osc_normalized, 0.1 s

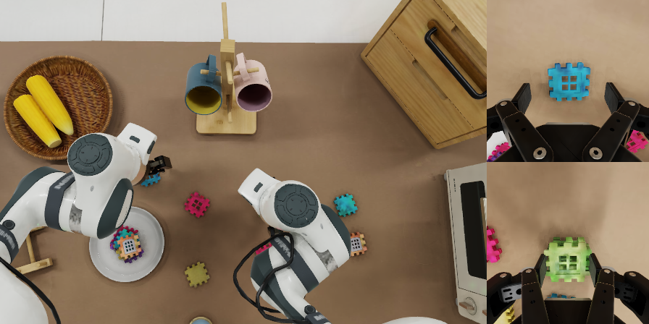R 498 -66 37, 0 4 -100, 100 9 1, 54. L 590 247 38, 2 1 -100, 29 -96 -1, 87. Camera 487 4 911, 15 -1 -99, -2 -100 1

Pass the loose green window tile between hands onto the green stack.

[-0.001, -0.002, -0.004, 0.004, -0.004, 0.007, 0.03, -0.001, 0.000, -0.005, 0.000, 0.000, 0.000, -1.00]
